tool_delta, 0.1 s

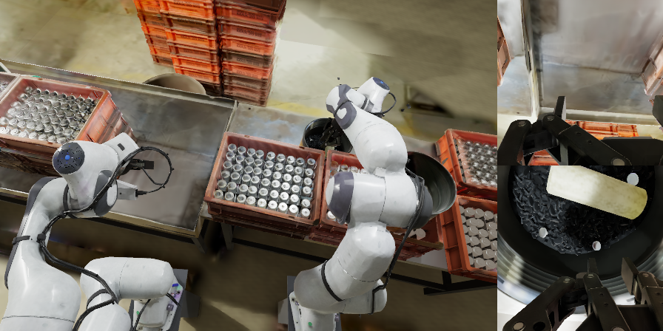R 336 966 661, -32 95 -3, 4 -2 -100, 30. L -365 804 452, 4 89 46, -100 1 7, 88. Camera 1192, 1 87 49, 100 -1 0

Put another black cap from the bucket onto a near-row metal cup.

R492495518499491491499
